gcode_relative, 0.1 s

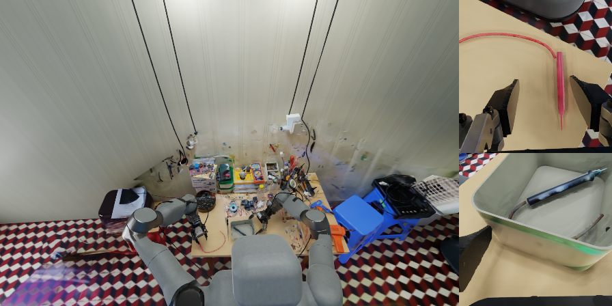R 468 -51 31, -37 73 -57, 89 45 0, 100. L 388 259 55, -33 -17 -93, -47 88 1, 48. Camera -112 66 1334, 70 0 -71, -3 -100 -3

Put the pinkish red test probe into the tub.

T2 G91 G1 X-1.0 Y2.8 Z-0.9 A0.0 B0.0 C-0.1 S48.3
